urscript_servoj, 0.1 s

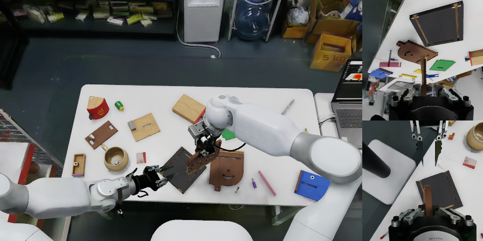R joints -126 -64 85 87 42 -11 -64, 463 -43 246, -14 21 -97, 85 53 0, 12. L joints 125 37 -51 -124 101 19 8, 413 49 217, 47 -73 -50, 84 54 0, 29. Camera 48 -13 1338, 46 3 -89, 3 -100 -2
servoj([-2.2061, -1.1141, 1.4848, 1.5248, 0.7407, -0.1901, -1.1103]) # right
rq_move(221) # right
servoj([2.1832, 0.6395, -0.8845, -2.1599, 1.7565, 0.3261, 0.1480]) # left
rq_move(171) # left

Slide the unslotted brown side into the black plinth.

servoj([-2.2034, -1.1316, 1.4952, 1.5250, 0.7495, -0.2007, -1.1111]) # right
rq_move(255) # right
